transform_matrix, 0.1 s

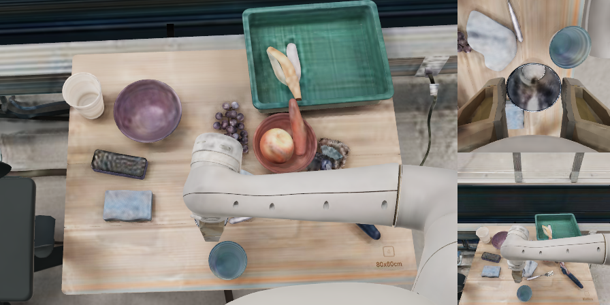R 415 62 168, -5 5 -100, -99 11 6, 74. Camera 167 56 1322, 31 -4 -95, -12 -99 0
matrix: -0.116 -0.992 -0.054 0.415 -0.992 0.113 0.055 0.062 -0.048 0.059 -0.997 0.168; gripper: 0.074

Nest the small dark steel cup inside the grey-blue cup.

matrix: 0.111 -0.994 -0.019 0.353 -0.994 -0.111 0.019 0.045 -0.021 0.017 -1.000 0.184; gripper: 0.044
